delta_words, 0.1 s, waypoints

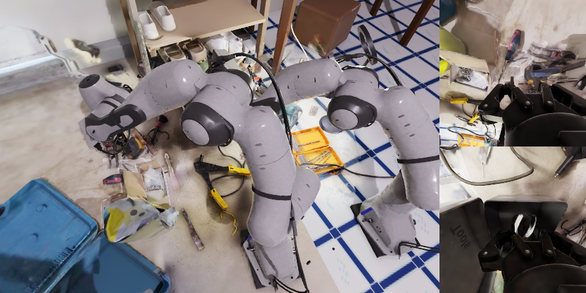R -40 960 837, -11 97 22, -92 -2 -38, 54. L -377 908 646, 5 100 0, -56 3 83, 58. Camera 1056, 0 81 58, 100 0 0

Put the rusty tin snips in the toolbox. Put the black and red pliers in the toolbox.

R left 8 down 32 away 10 tipaway 2 cw 2 close 40 L left 40 down 10 near 50 tipaway 1 cw 14 open 1
